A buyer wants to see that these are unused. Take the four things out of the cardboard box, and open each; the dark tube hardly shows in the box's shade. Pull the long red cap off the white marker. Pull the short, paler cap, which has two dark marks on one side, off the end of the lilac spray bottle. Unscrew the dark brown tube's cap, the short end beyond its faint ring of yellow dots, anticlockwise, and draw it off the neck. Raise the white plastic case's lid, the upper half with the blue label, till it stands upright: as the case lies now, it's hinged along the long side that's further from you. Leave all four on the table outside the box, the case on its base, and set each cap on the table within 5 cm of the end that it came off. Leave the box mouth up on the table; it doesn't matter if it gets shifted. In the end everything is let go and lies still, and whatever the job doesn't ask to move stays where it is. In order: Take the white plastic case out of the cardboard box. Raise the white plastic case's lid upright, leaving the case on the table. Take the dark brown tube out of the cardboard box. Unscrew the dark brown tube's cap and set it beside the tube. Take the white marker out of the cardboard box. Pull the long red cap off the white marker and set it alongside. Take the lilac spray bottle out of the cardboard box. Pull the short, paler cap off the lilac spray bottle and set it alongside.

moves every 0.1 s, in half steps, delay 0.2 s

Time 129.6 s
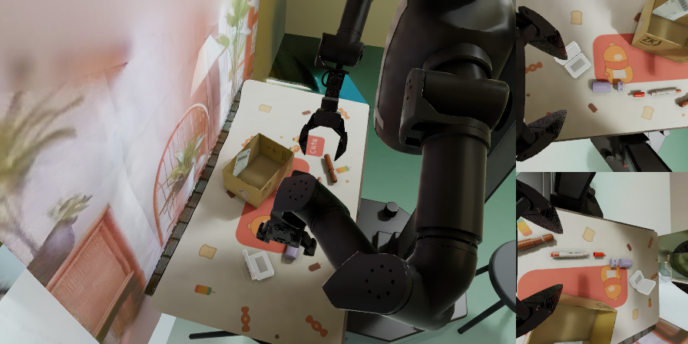C553 R548745451485583447404499527093e587631541 L517739368506599516594500466093e551632297

R515492548511500496500
R511492537509500497500
R510492528508498497500
R508494523
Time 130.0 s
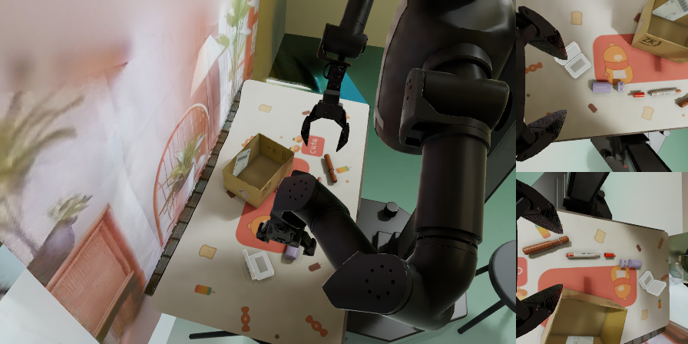C553 R550744458487587452404500526093e590627543 L517739368506599516594500466093e551632297

R507496519504500501500
R508498516504500499500
R507496514504500499500
R506498517506500498500
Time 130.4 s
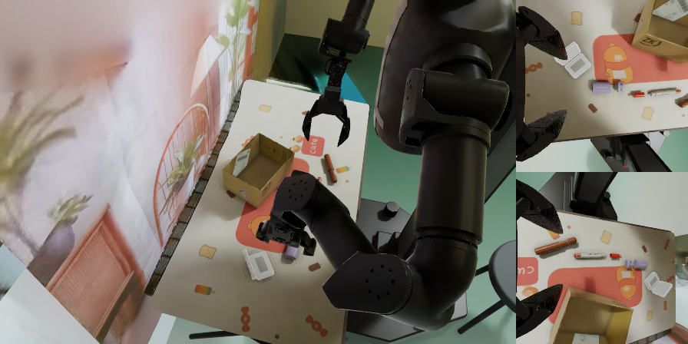C553 R552743462488588455403500525093e592625544 L517739368506599516594500466093e551632297

R508498516
R505496513e516498503
R503498509
hold
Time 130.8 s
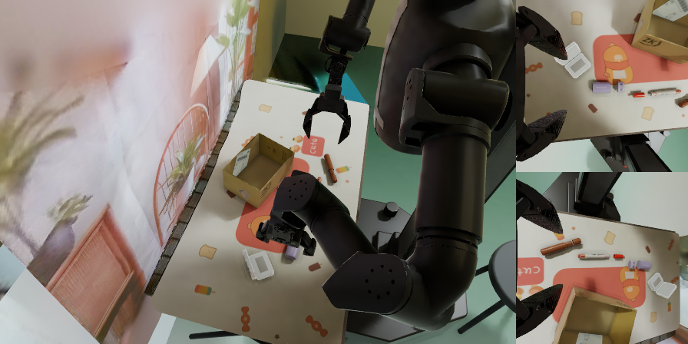C553 R552742465489589457403500525093e593624545 L517739368506599516594500466093e551632297

hold
hold
hold
hold
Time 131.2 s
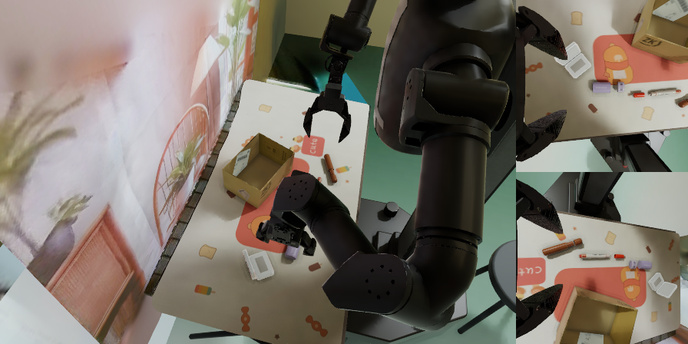C553 R552742465489589457403500525093e594624545 L517739368506599516594500466093e551632297

hold
hold
hold
hold
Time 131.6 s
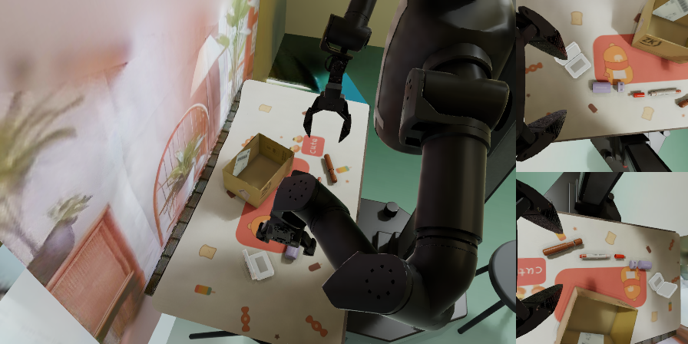C553 R552742465489589457403500525093e594624545 L517739368506599516594500466093e551632297

hold
hold
hold
hold
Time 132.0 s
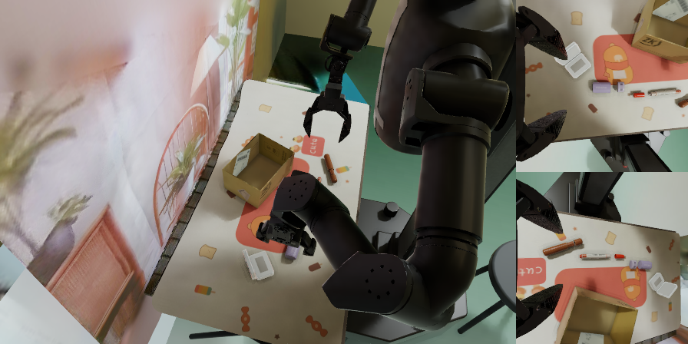C553 R552742465489589457403500525093e594624545 L517739368506599516594500466093e551632297

done
